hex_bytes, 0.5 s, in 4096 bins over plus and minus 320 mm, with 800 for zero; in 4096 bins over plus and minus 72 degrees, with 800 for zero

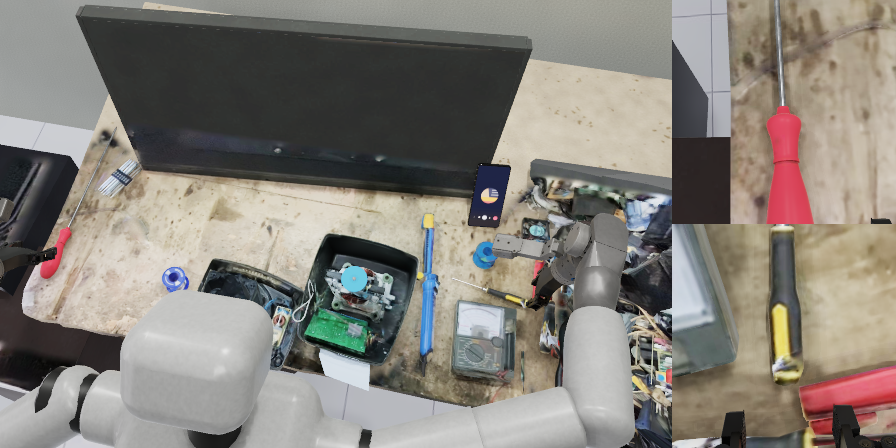R 413 1157 469, -9 99 7, 37 -3 93, 43. L -640 1137 562, 13 75 65, 98 0 -19, 72. Camera 1237, 0 88 48, 100 0 0

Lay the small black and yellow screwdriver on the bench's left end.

8078108EF80680E80A942800800800800800800003
